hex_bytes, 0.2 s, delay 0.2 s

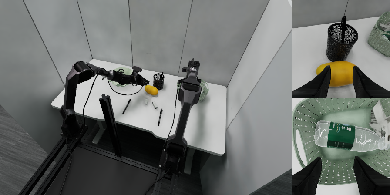R 286 831 858, 5 98 18, 100 -5 -3, 49. L -2 816 907, 68 54 50, 67 -20 -71, 33. Camera 945, 0 74 68, 100 0 0

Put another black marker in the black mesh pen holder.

77F7597FC80E7CE83D8327BA7E47C283177B7B8A71
